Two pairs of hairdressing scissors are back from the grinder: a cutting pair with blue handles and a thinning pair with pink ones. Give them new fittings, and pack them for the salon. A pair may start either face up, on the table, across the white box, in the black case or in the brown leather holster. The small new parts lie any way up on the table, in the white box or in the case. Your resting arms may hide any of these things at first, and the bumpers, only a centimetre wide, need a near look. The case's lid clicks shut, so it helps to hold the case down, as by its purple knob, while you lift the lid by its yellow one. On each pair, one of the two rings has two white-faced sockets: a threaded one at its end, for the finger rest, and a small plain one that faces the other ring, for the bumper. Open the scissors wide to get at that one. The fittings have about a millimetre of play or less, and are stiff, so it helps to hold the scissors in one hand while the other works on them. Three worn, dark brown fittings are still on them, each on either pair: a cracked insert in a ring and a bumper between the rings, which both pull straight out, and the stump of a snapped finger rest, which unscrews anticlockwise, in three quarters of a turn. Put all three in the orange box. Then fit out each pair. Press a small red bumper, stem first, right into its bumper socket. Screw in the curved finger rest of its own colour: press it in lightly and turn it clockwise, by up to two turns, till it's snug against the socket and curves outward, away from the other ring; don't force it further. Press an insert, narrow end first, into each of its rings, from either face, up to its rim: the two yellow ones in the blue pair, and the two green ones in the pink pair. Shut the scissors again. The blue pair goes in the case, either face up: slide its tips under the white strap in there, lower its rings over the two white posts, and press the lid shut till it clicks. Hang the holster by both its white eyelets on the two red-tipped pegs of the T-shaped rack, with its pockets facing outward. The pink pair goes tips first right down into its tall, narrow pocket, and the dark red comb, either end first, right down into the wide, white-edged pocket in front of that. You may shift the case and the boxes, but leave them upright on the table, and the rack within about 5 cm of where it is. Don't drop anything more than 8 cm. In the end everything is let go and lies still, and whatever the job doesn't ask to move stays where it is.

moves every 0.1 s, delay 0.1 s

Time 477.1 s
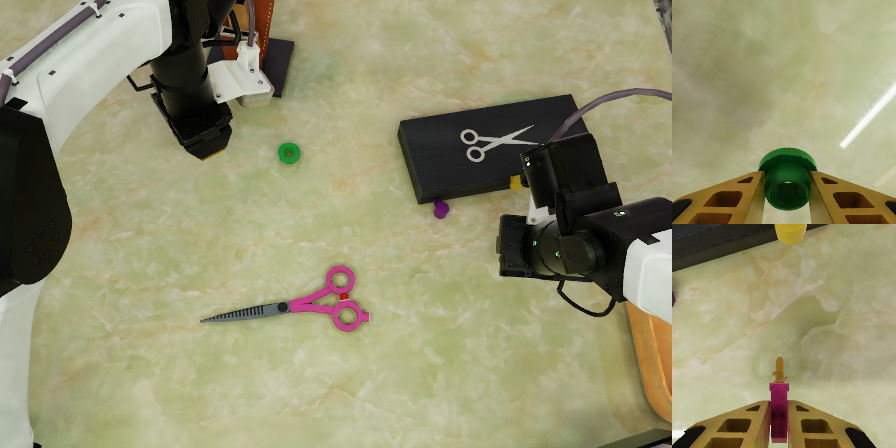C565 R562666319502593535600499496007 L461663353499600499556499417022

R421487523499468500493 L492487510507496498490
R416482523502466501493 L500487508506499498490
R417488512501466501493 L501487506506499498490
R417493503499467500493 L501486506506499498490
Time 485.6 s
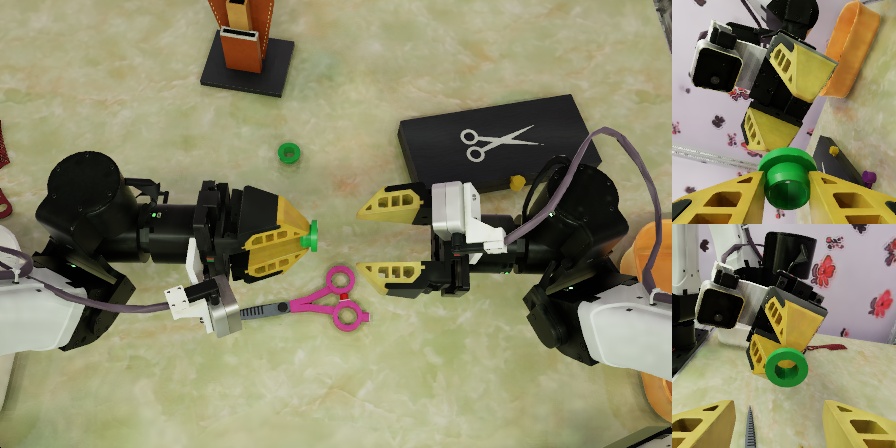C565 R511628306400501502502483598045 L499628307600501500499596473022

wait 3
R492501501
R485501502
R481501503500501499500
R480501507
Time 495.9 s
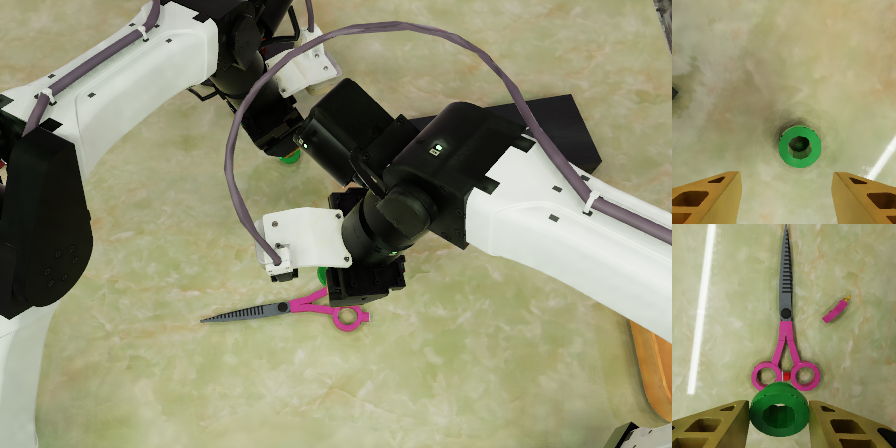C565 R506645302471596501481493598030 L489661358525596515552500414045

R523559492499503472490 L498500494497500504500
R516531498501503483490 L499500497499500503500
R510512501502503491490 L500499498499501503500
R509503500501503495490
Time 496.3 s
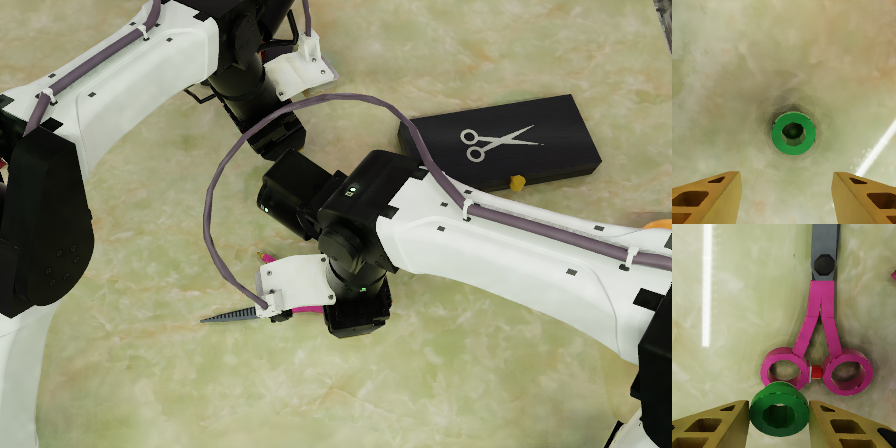C565 R510662300495600499480500598030 L488661357523597512553498415046

R509501497500503495490
R509501496499502495490 L502502498
R510501495498502495490 L502503498
R508501495498501496490 L502502499
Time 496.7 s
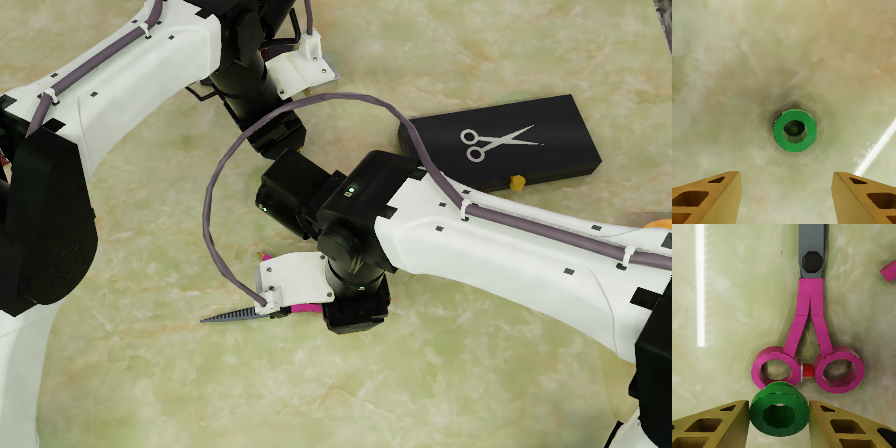C565 R510662301495600501482498598030 L488661357521597512553499415046

R508501494498501496490
R507501494498501497490
R507501494498500497490
R505501495498500498490
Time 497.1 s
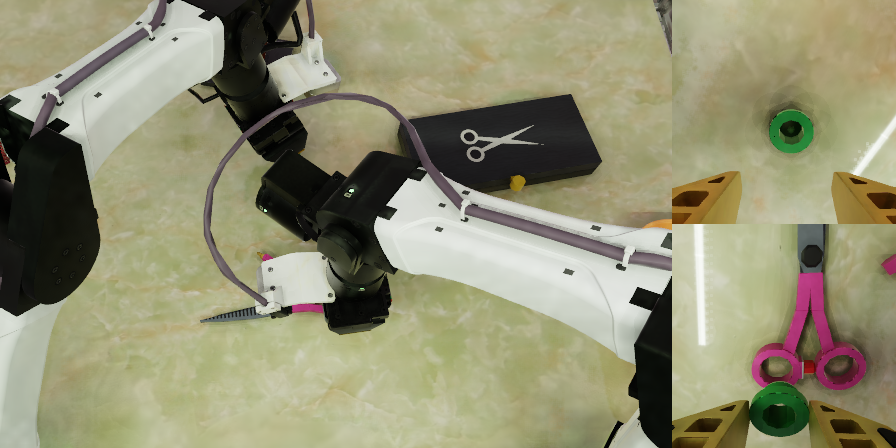C565 R511663301497600501483498599030 L488662356521597511553498415046

R503500497
R501499499
R500499499
R500499500
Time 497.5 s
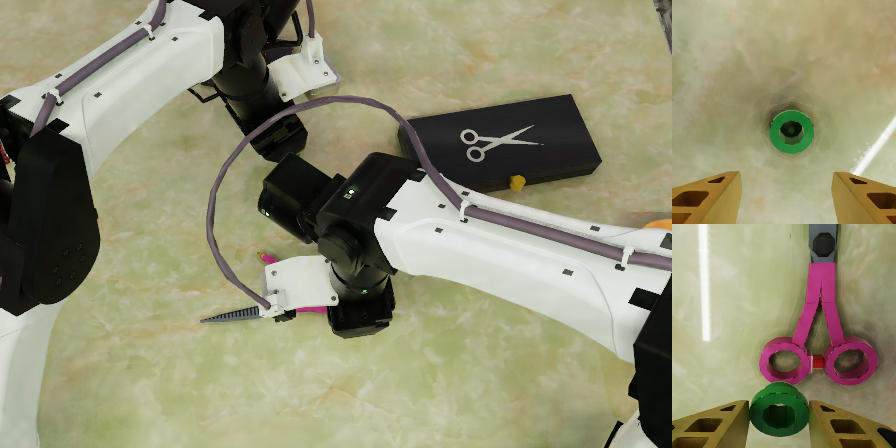C565 R512663300499600500483500599030 L488662356521597511553498415046

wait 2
L504507501
L507514501
L509519501
L508516502
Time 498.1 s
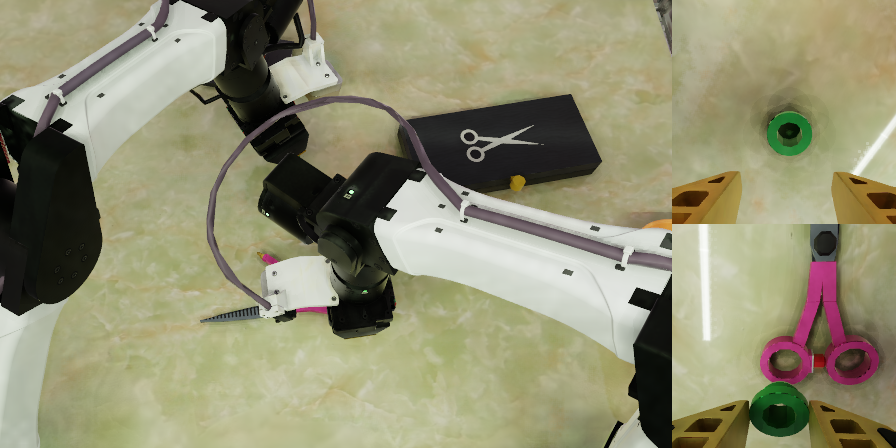C565 R512663300499600500483500599030 L489663356521597511552498415046

R498504501 L506516503
R497508501 L503514504
R496510501 L503515504
R494512502501500501490 L502517503
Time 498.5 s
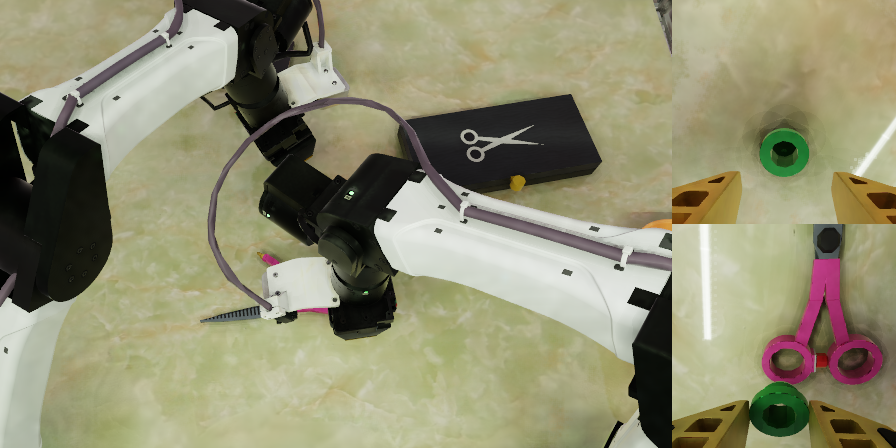C565 R512663300499600499483501599030 L491666357521597511551498414046

R492512504 L502517501
R491514505 L501517500
R491514506502500502490 L501518500
R492513506503500502490 L501517499
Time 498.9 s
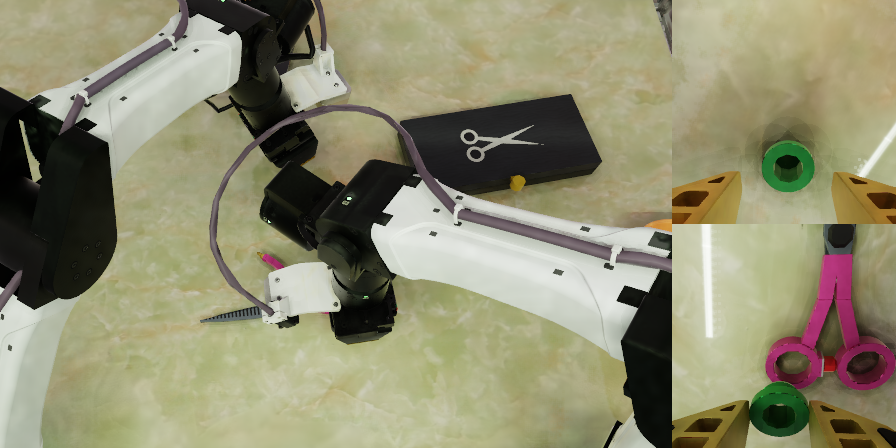C565 R513666299501600498483502599030 L491668358521597511551499414046

R492510506503500502490 L500515499
R492507506503500502490 L500512498
R491506506503500502490 L500510499
R492506506502501502490 L499510498
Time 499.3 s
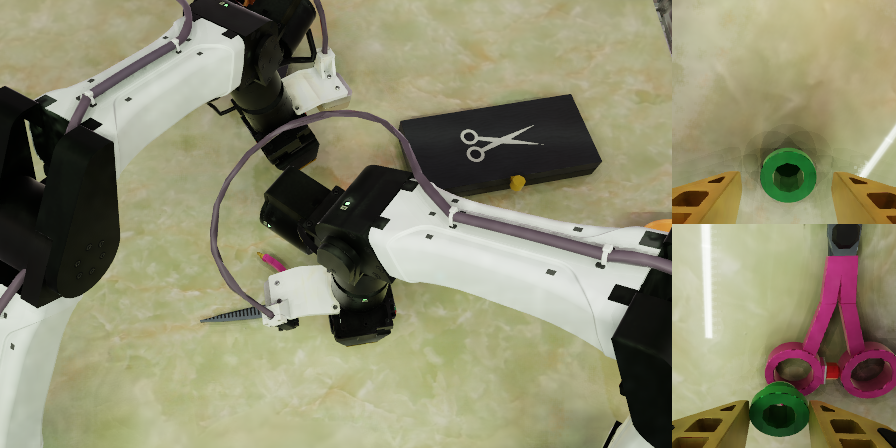C565 R513667299500600499483501598030 L492669358521597511551499414046

R492506506502501502490 L499510498
R494505505 L499509498
R496502504 L500505500
R497500503 L500502501
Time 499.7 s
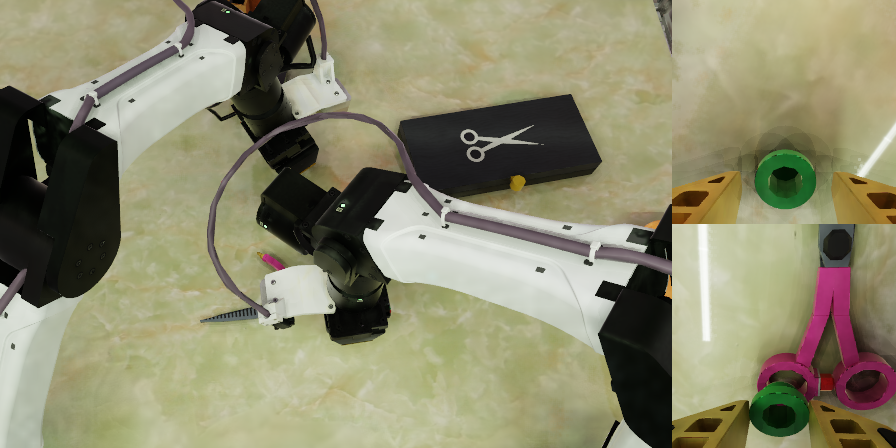C565 R511668300499600500483500599030 L491672357521597511552498415046

hold
hold
hold
hold
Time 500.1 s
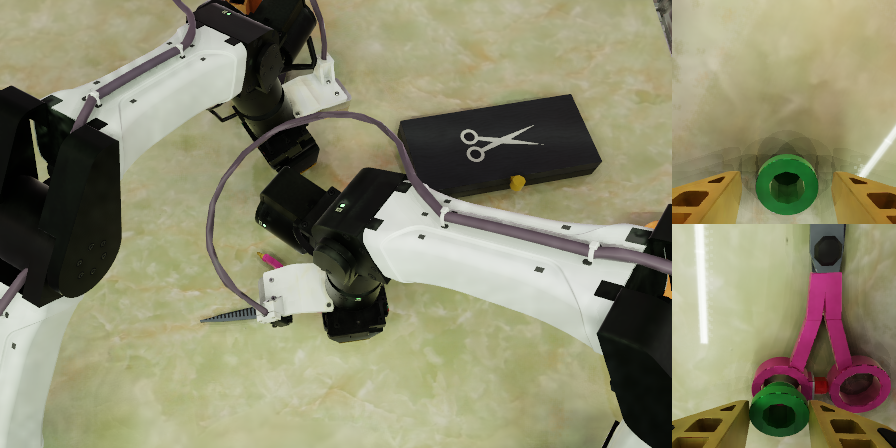C565 R511669300499600500484499599030 L491672358521597511553499415046

hold
R500502500 L500499499500500500460
R501504500 L500500499500500500460
R501507500 L500499500501500500472
R501509500 L500499500501500500472
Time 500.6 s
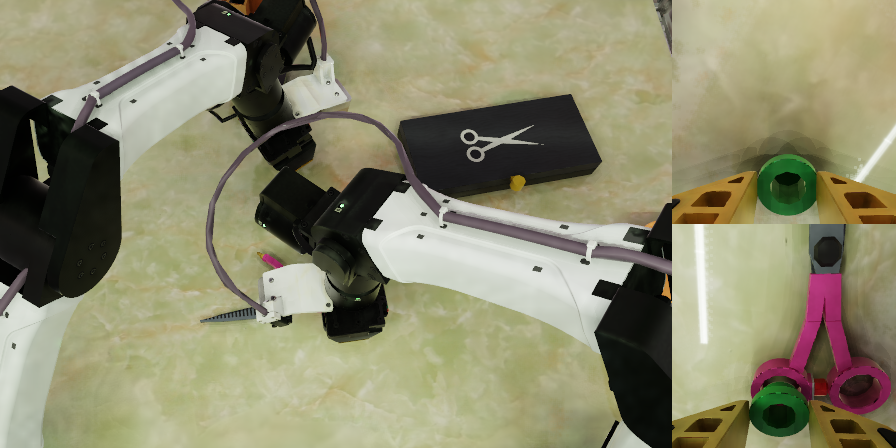C565 R510669301498600501484499599030 L491672357521597511553499415029

R502509499 L500499500501500500472
R502510500
R502510500
R501510500
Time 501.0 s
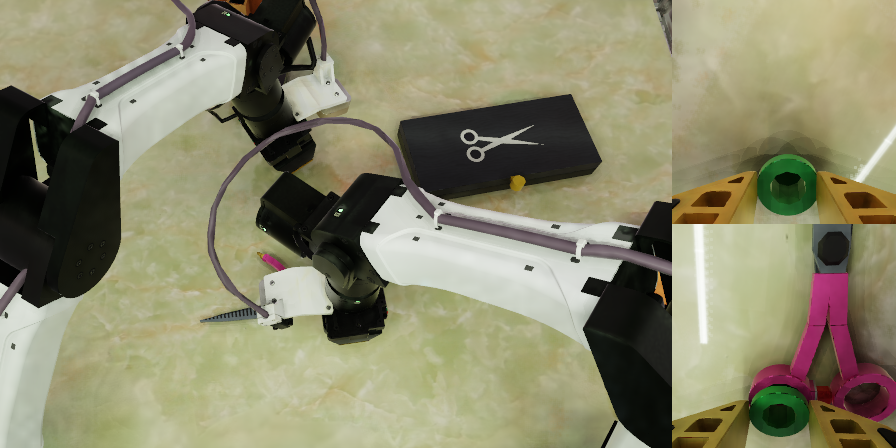C565 R511671300499600501484499599030 L491672357521597511553499415029

R501509499
R502508499
R501506499
R502506499
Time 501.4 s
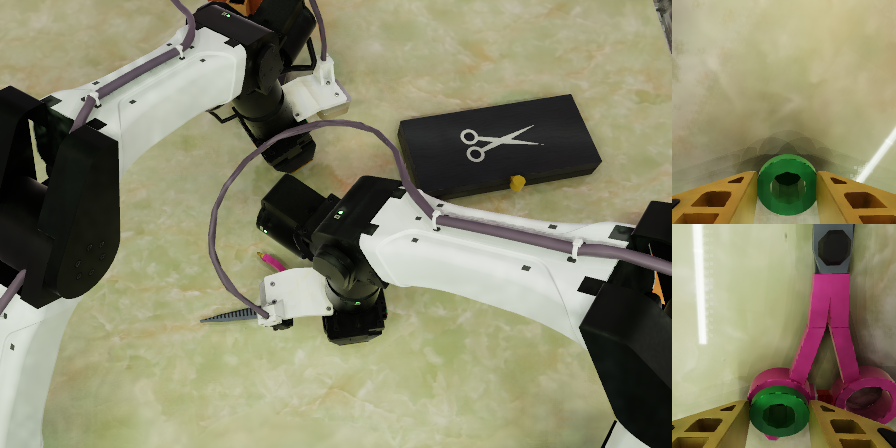C565 R511672300499600501484499599030 L491672357521597512553499415029

R502506499
R501506499
R501506499
R502506499
R502506499
R502506499
R502506499
R502506499
R501506499
R501503500
R500500500
R500500500500500500514
R500501500500500500513
R500501500500500500511
hold
R501498500
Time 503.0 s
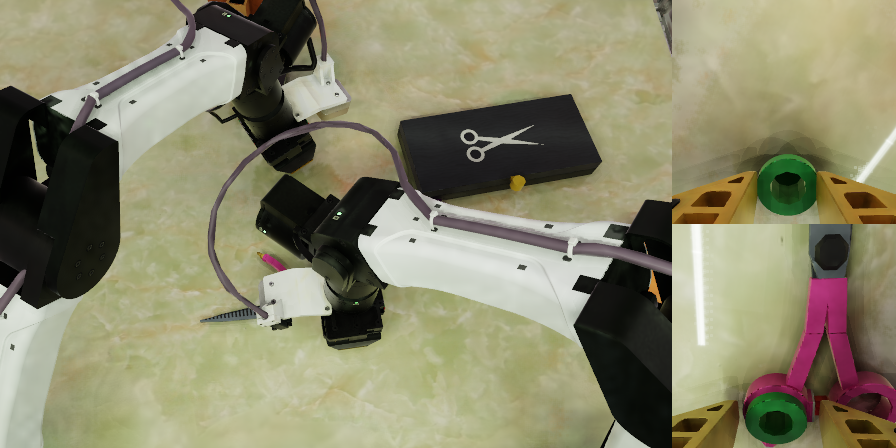C565 R510672301498600501484499599041 L491672357521597512553499415029

R501498499
R501478499
R501458500
R510458509501506501500
R520463518504511503500
R541468532506521505500 L497472498
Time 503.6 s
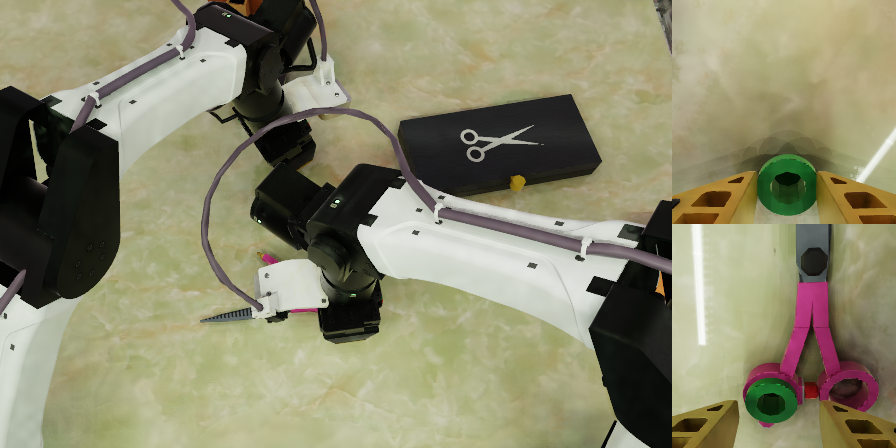C565 R510667302497600502485498599041 L491672357521597512553499415029

R557470544507530506500 L493445495
R564466552509534507500 L497449488500507501490
R561462555511535508500 L503457483501515500490
R557459556513535509500 L510472466501531501490
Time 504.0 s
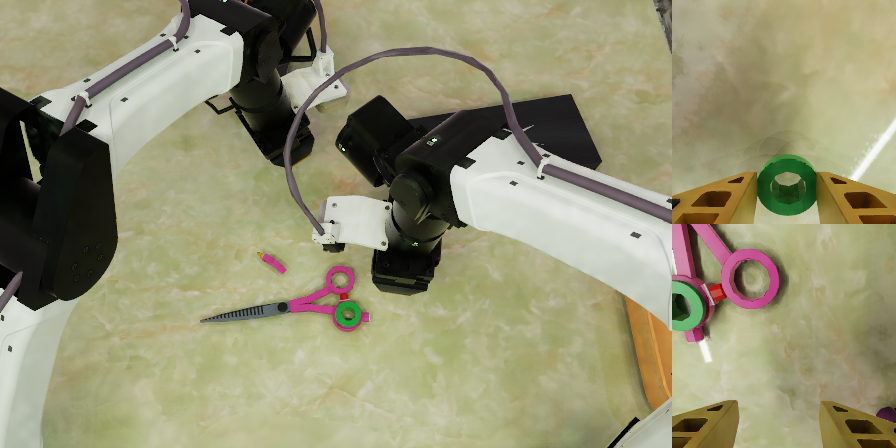C565 R530659319494599510521492597041 L491665356520597511550500413029

R556458556513534509500 L517484451500544502490
R555455559514535510500 L520490440499553502490
R553450563516535510500 L522487438498557500490
R543454553515529509500 L522483441499558497490
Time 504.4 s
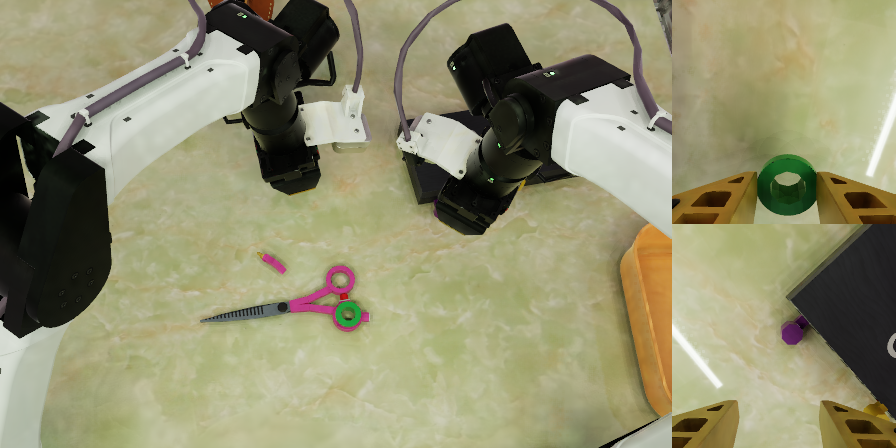C565 R547653334494598519553487584041 L496665343518598503515501401029

R533461543513524508500 L522482441498558496490
R518474526508514506500 L521485439497559495490
R506483516505507504500 L521488437496559495490
R500488510504503503500 L515493445496550495490
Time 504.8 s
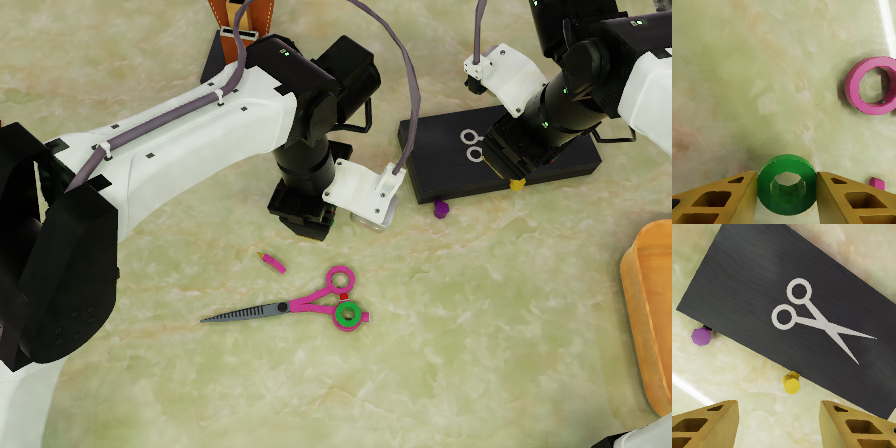C565 R558645345495595530572483567041 L505665324516598492454500411029

R499489508503502503500 L510496455495541495490
R498488507504501503500 L504493472496527495490
R498488507504501502500 L501489485496516495490
R498490507503501502500 L499487491496508496490
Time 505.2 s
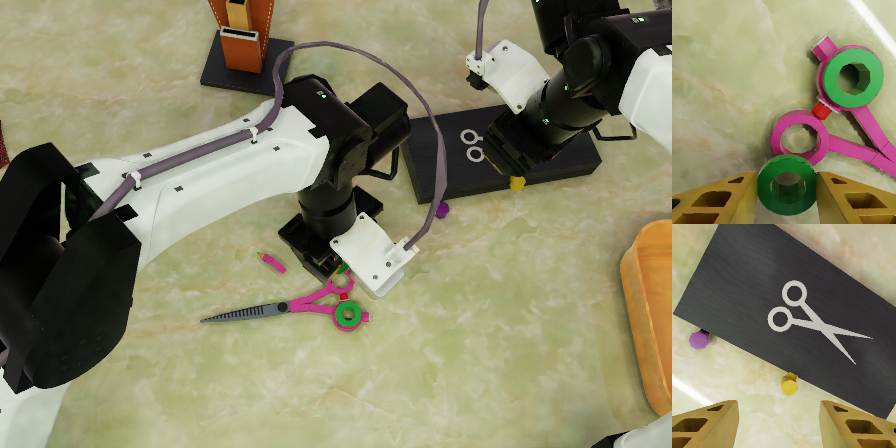C565 R558644346495595531573483566041 L508667315514598486429500429029

R499491505503500501500 L500486492496505496490
R499495503 L499486492496503497490
L499486492496503497490
L499487493497502497490
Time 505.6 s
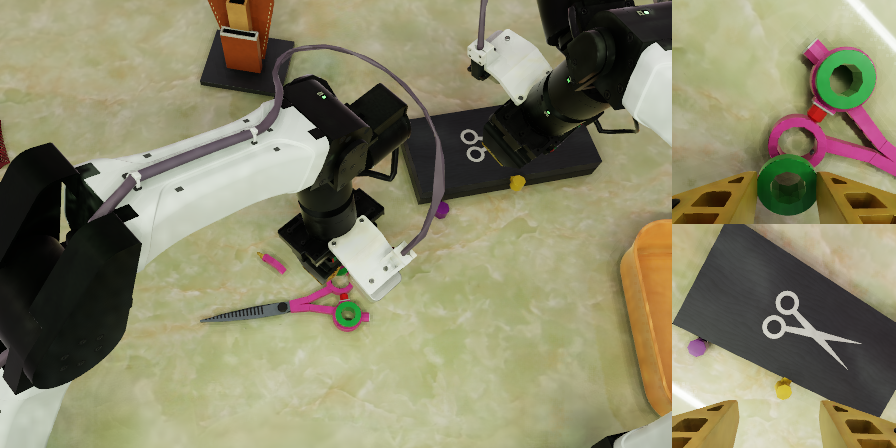C565 R558642347494594533573482565041 L508666314515598484426500433029

L499489496498501498490
L499493498
L499498499
hold
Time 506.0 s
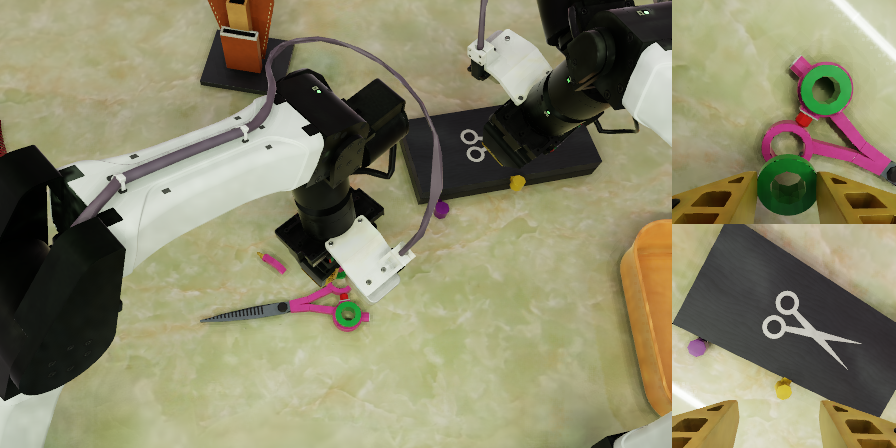C565 R558642347494594533573482565041 L508664312516597482425500434029

L501500502
L501500502
L501500502
L501500502
L501500502
L501500502
L501500502
L501500502
L501500502
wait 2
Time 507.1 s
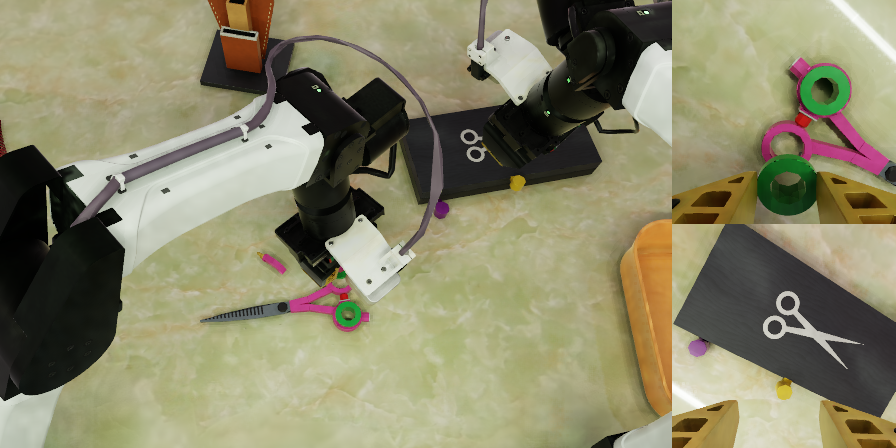C565 R558642347494594533573482565041 L508663313517597482425501434029

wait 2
L501506500499500501490
L501510499
L502513499499500502490
L502516498499500503490
L501517499499500503490
L501520500499500503490
L501523500499500503490
L501523500499500503490
L501521499499500503490
L500520499499500503490
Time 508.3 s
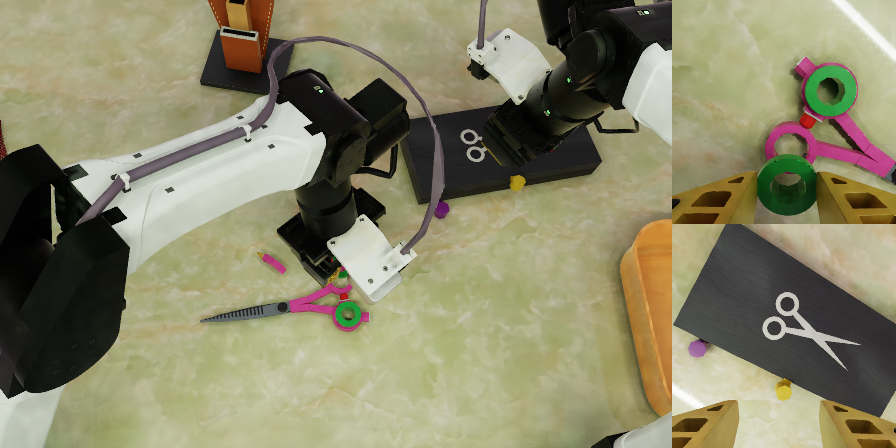C565 R558642347494594533573482565041 L509664313517597482425501434029

L499519498499500503490
L499519498499500503490
L499519498499500503490
L498518497498500503490
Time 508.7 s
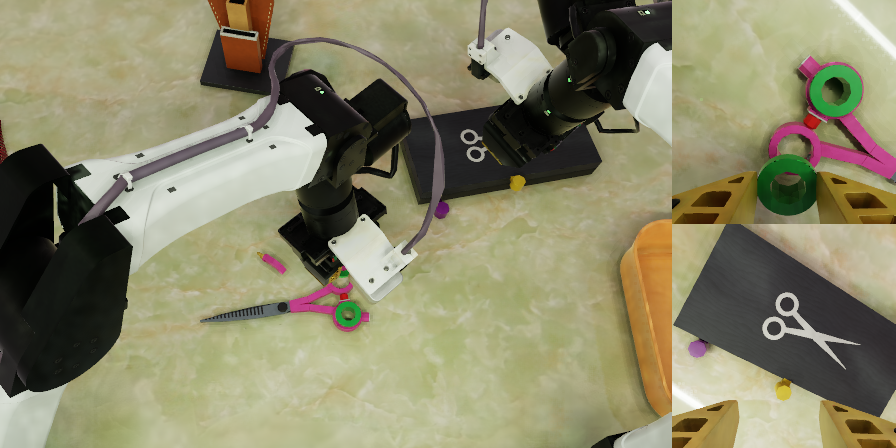C565 R558642347494594533573481565041 L509666313516597483425501434029

L498513497499500503490
L499505499
hold
hold
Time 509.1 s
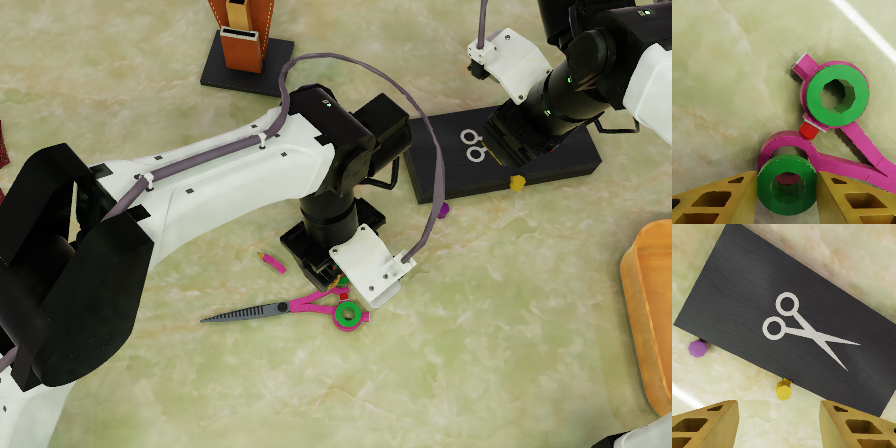C565 R558642347494594533573482565041 L509669313514597482425498434029

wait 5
L500499498
L501500497
L501503497
L501506497
L501506499
L501508500
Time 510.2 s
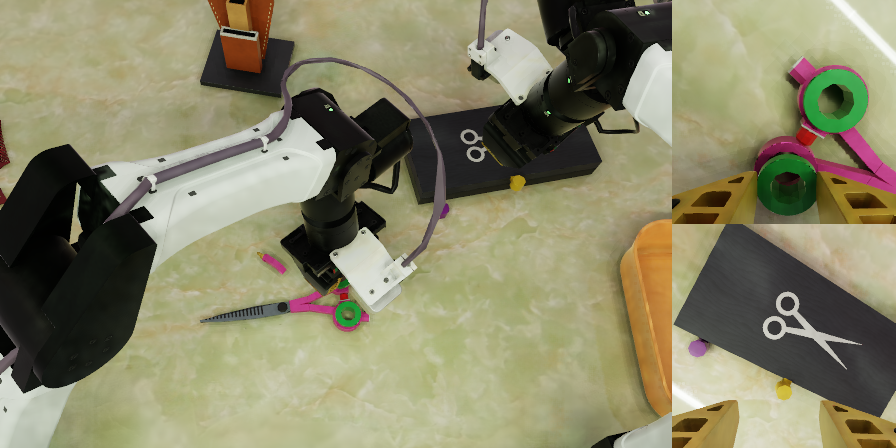C565 R558642347494594533573482565041 L509671312514597481425498434029

L500509500
L500510500
L500508500
L500507500
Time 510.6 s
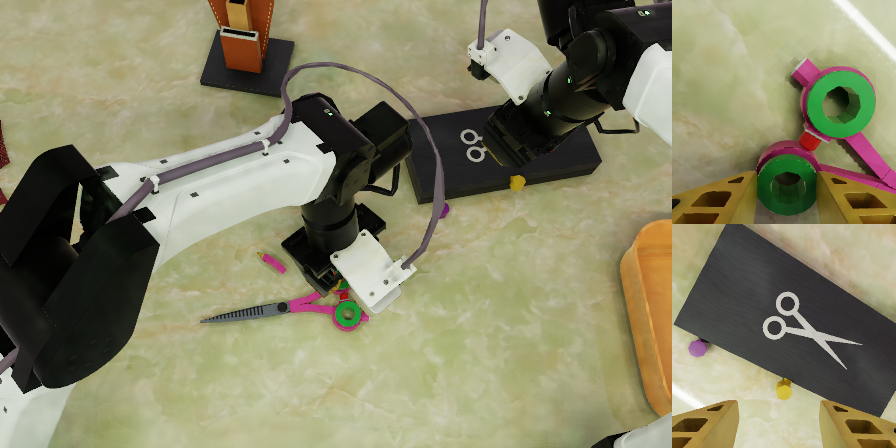C565 R558642347494594533573482565041 L509671312514597482425499434029

L499507500
L499507500
L500507499
L500505500
L499505499
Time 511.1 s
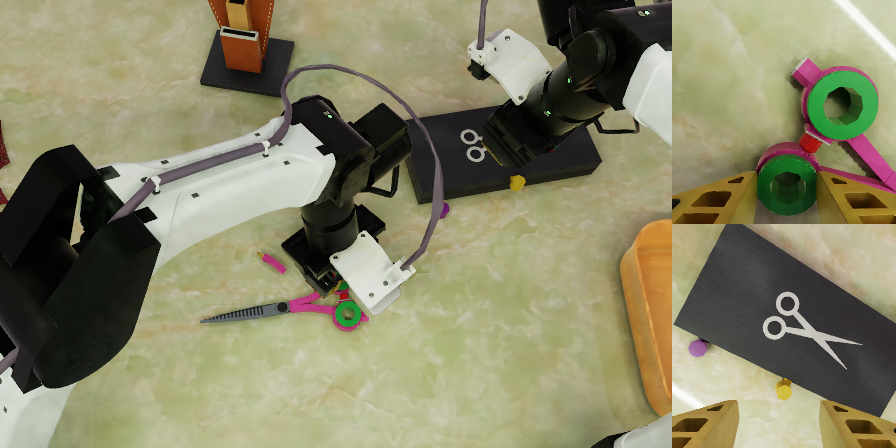C565 R558642347494594533573482565041 L509672312514597482425499434029

L499504500
L500504500
L500504500
L500504500
L499504500
L499504499
L499504499
L499504499
L499504499
L500502500
L500500501500500500490
L501500501500500500514
L501500501500500500514
L501500502500500500512
hold
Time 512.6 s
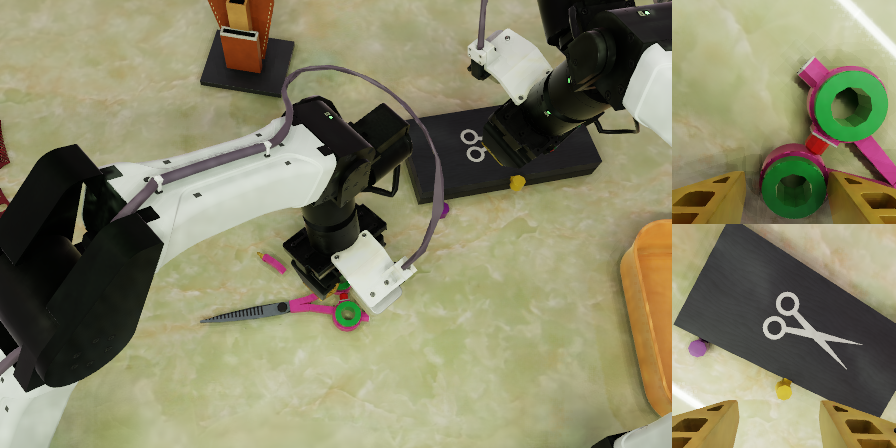C565 R558642347494594533573482565041 L510673313515597483425500434042

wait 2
L499477500
L499456500
L490459503499498500500
L480466506499496498500
L459477507496492498494
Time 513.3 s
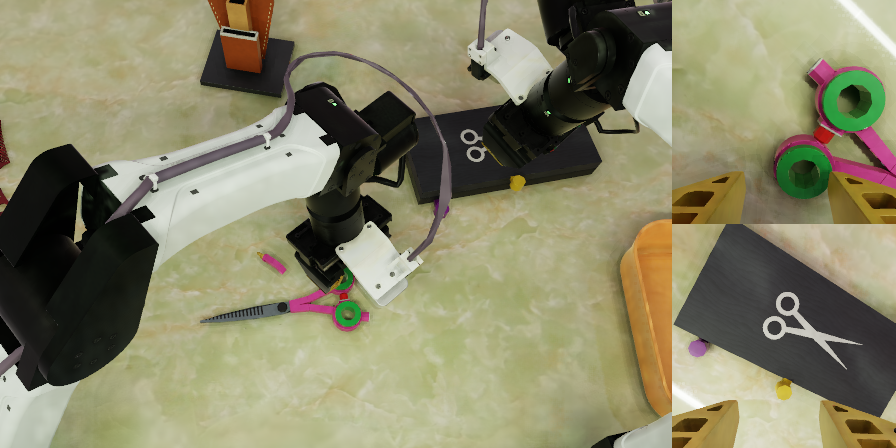C565 R558642347494594533573482565041 L510669314515597483425499434042

L445475513496489495494
L443469521498488491491
L445469522499489490494
L461472519501492489495
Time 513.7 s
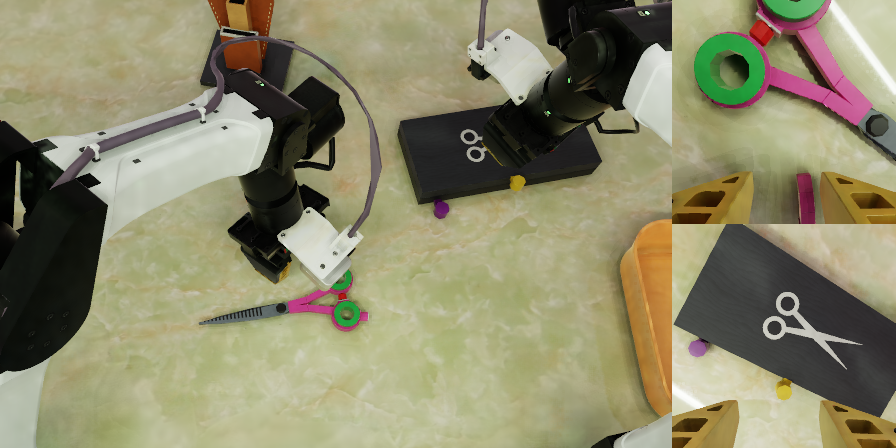C565 R558642347494594533573482565041 L491671317515596477436492423032

L472475514502495489500
L489475507503499490500
L500473504504502491500
L506471503504503491500
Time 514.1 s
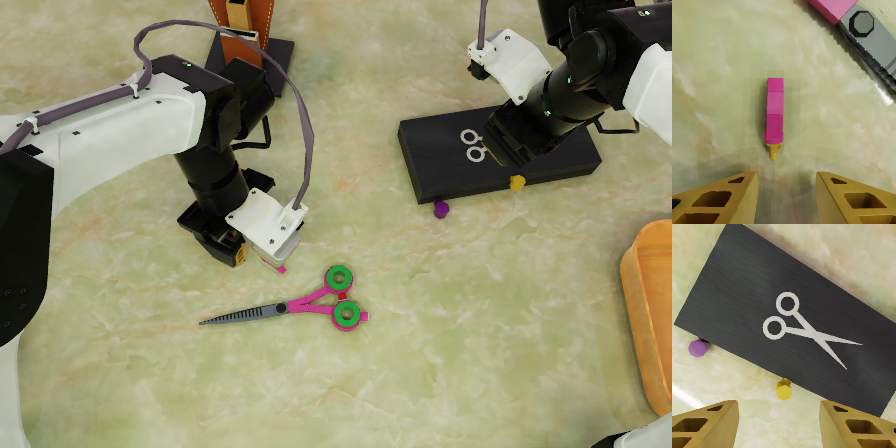C565 R558642347494594533573482565041 L480672321520595476443491418029

L506471502504502492500
L506471502504502492500
L506471502504502493500
L505473502504502494500
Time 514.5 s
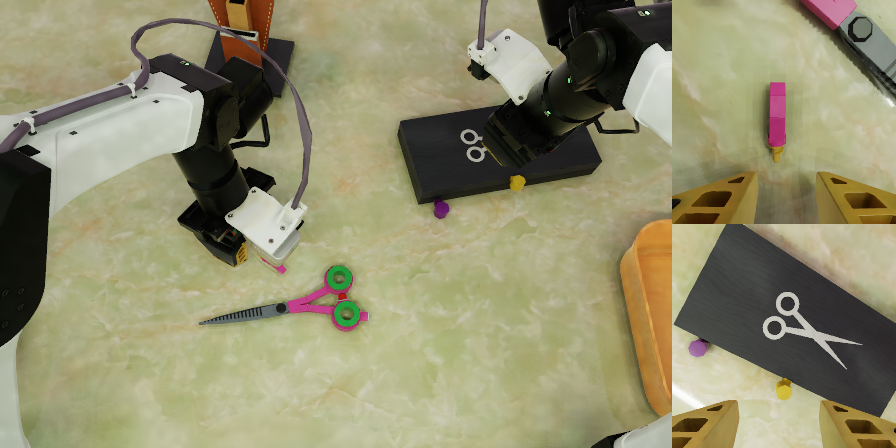C565 R558642347494594533573482565041 L481670321523595477442495419029

L502479501503501496500
L500488500
L499494500
L498498500
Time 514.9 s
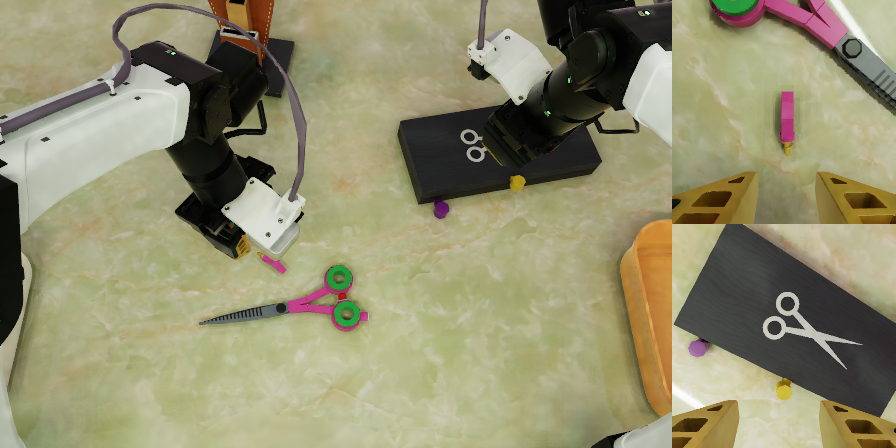C565 R558642347494594533573482565041 L482665321526594480440500420029

L499499501
hold
hold
L500502500
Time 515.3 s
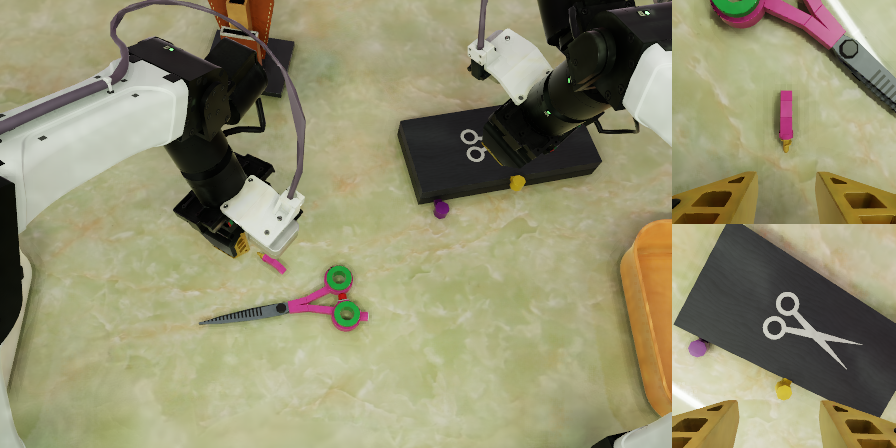C565 R558642347494594533573482565041 L482664322526594480441499420029

L500502500
L499502500
L499502500
L499502500
L500502500
L502510499
L504517498
L505522497
L505522497
L505523497
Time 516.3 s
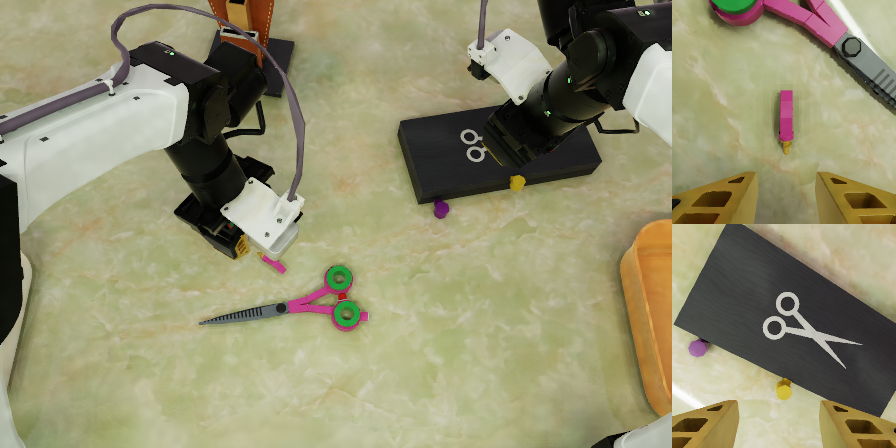C565 R558642347494594533573482565041 L482666321527594480441500419029

L507523498
L507524496
L507524495
L506523495
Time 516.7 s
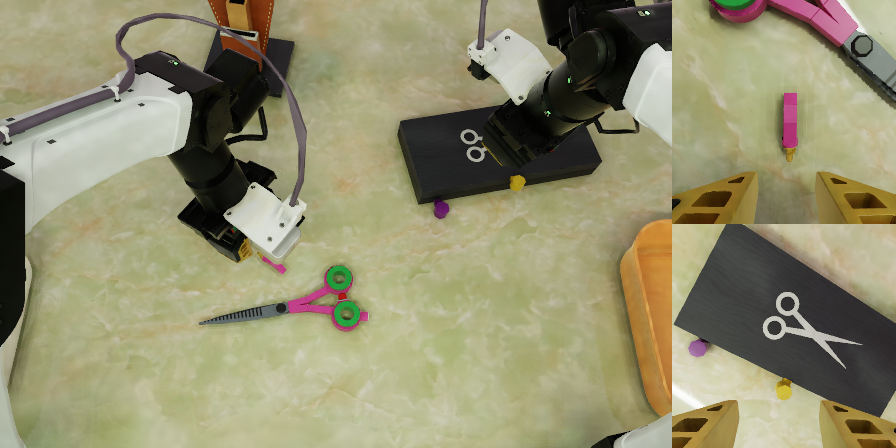C565 R558642347494594533573482565041 L483668322527594481441501419029

L505523495
L505523495
L505522495
L505520495
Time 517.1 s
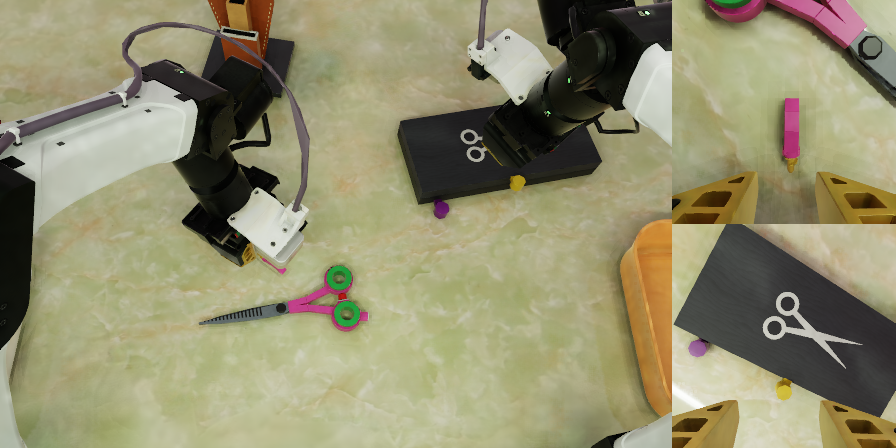C565 R558642347494594533573482565041 L483671321527594481441501419029

L504517495
L503516495
L502516495
L502516495498501502500
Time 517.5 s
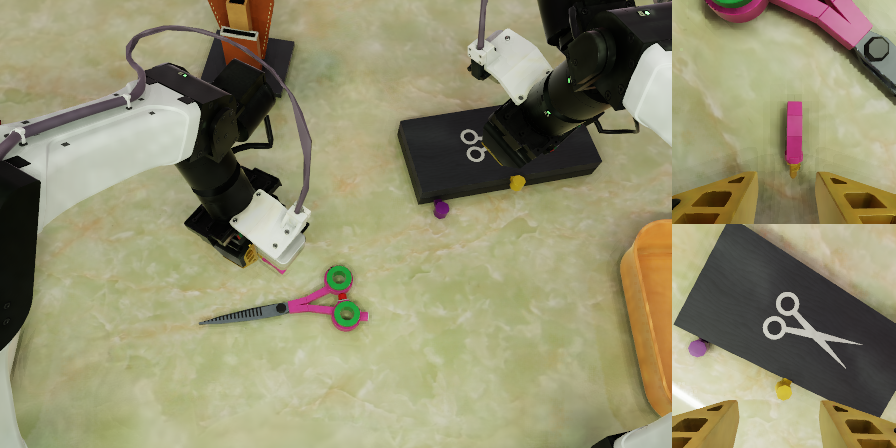C565 R558642347494594533573482565041 L484671321527594482441501419029

L502514495
L502508498
L501502500
hold
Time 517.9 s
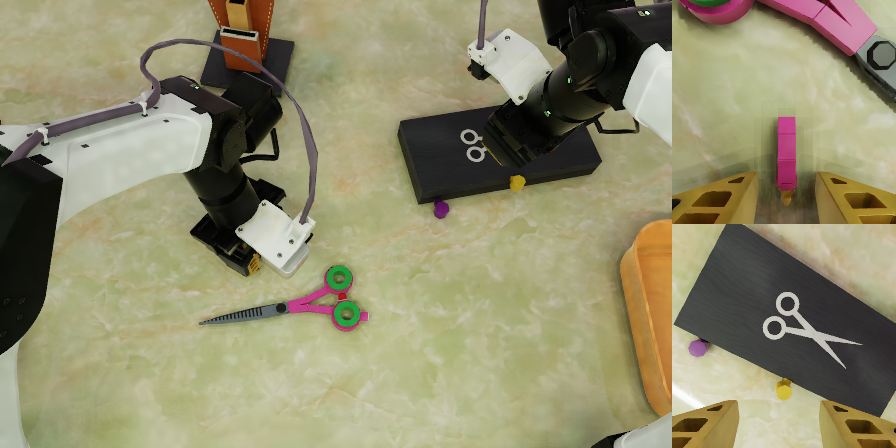C565 R558642347494594533573482565041 L484675320526594479440499420029

hold
hold
hold
L499500500500500500472
L499500500500500500472
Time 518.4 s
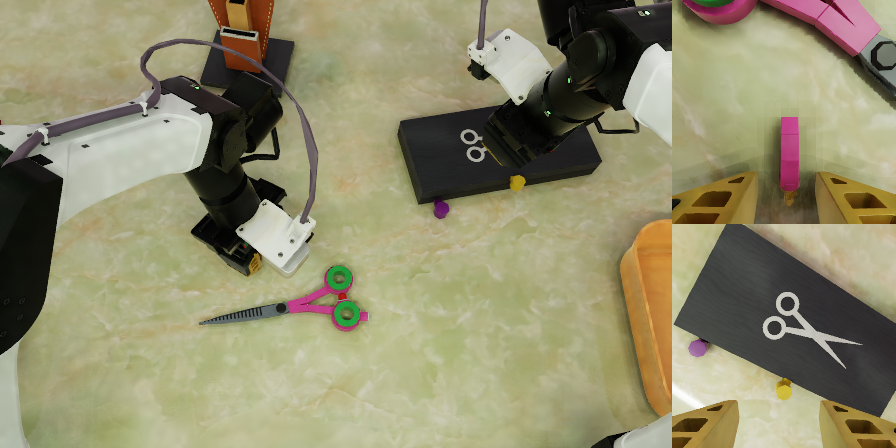C565 R558642347494594533573482565041 L485675320526594479441499420021

L499500500500500500489
L499500500500500500493
L499500500500500500493
L499500500500500500493
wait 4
R495500498495506503500 L495478504
R490500496491512506500 L490455507
R480500492481524511500 L497456508501494497493
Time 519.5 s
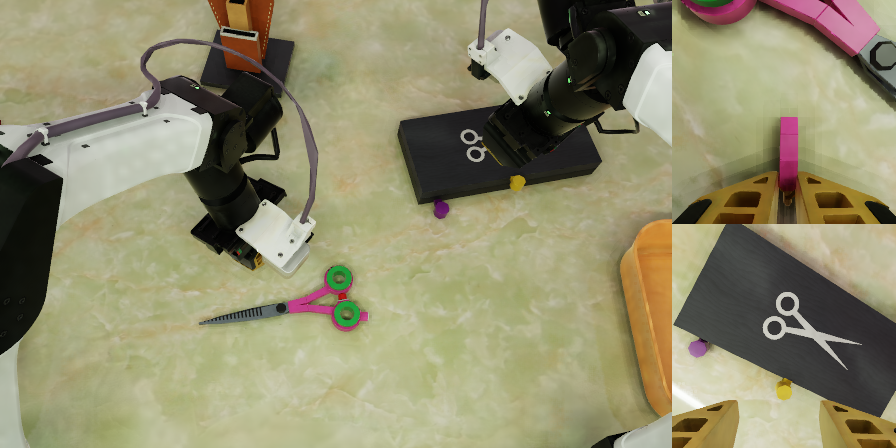C565 R558642347494594533575482564041 L484674320526594479441498420009

R472504488472533515500 L505462510503489494493
R465510481464539518495 L516471507504479490493
R463512472460542520495 L526476509504470485493
R463510467457545520495 L534474513506465482493
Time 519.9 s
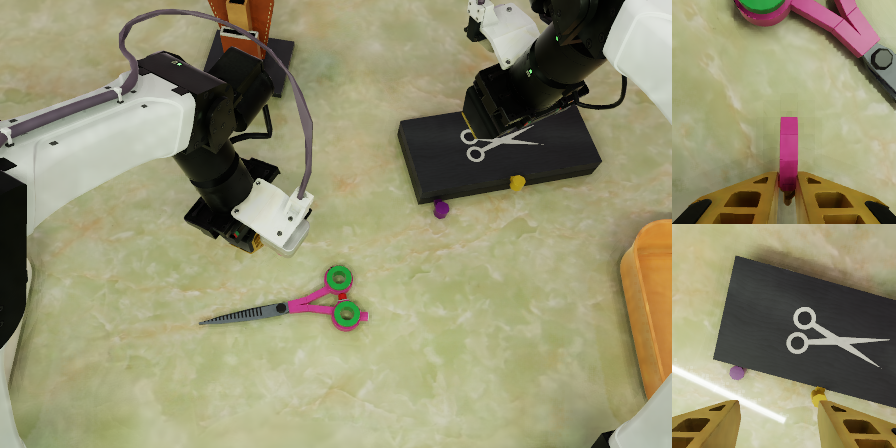C565 R551640350487597520591504542038 L484668322530594484451501413009

R462507466456546520500 L541468520508463479493
R460506467456546520500 L547461524510463477493
R458505467455545520500 L547458525510462476493
R458503469455545521495 L546456527511462476493
